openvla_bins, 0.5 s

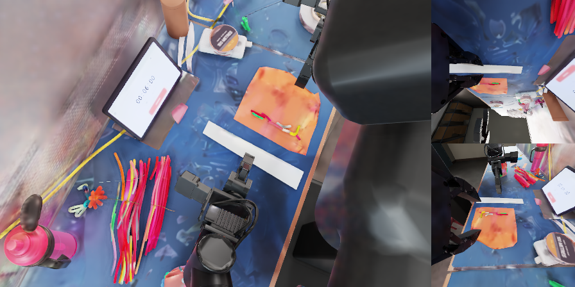R 225 -165 917, -26 72 64, 38 -53 76, 82. L 82 48 935, 28 -48 83, 33 -76 -55, 25. Camera 949, 0 -30 -96

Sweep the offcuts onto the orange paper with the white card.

128 128 128 128 128 128 203 116 132 79 128 127 130 153
